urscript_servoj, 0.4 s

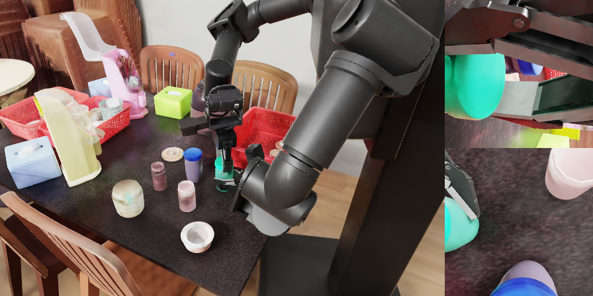R joints 111 -154 -76 -106 -142 25 -71, 274 -10 101, 0 0 -100, 40 -92 0, 59. L joints 145 151 60 -84 38 -36 61, 276 -13 42, 83 -48 -29, -50 -87 0, 55. Camera 169 759 700, 12 -81 -57, -99 -14 0
servoj([1.9299, -2.6795, -1.3239, -1.8569, -2.4763, 0.4372, -1.2464]) # right
rq_move(113) # right
servoj([2.5360, 2.6357, 1.0520, -1.4692, 0.6710, -0.6294, 1.0611]) # left
rq_move(122) # left

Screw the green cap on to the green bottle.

servoj([1.8990, -2.6922, -1.2816, -1.8539, -2.4834, 0.4142, -1.2173]) # right
rq_move(140) # right
servoj([2.5360, 2.6357, 1.0520, -1.4693, 0.6723, -0.6302, 1.0611]) # left
rq_move(152) # left
